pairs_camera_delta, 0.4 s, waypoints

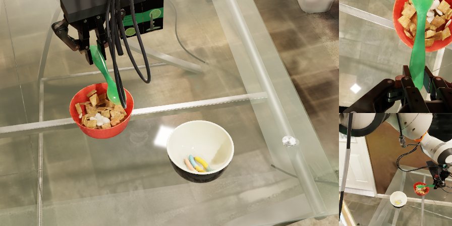R -140 -110 943, 5 73 68, -89 34 -30, 22. Camera 721, 0 -67 -74

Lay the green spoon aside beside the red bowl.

position x=+36 y=-13 z=+41 rotation rx=-3.4 ry=-8.7 rz=-12.3 grip=-22
